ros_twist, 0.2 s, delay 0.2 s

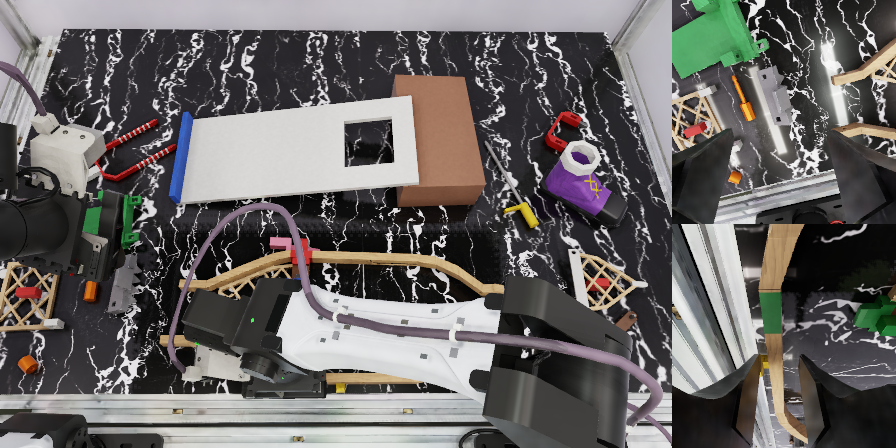R 110 7 32, 0 1 -100, 100 1 0, 30. L 241 287 157, 51 -14 -85, -29 -96 -1, 76. Camera -10 -11 724, 45 -1 -89, 0 -100 1

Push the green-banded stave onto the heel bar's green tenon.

right_twist: {linear: {x: -0.001, y: -0.003, z: -0.012}, angular: {x: 0.00, y: 0.00, z: 0.00}}
right_gripper: {position: 0.030}
left_twist: {linear: {x: 0.000, y: 0.000, z: 0.000}, angular: {x: 0.00, y: 0.00, z: 0.00}}
left_gripper: {position: 0.076}
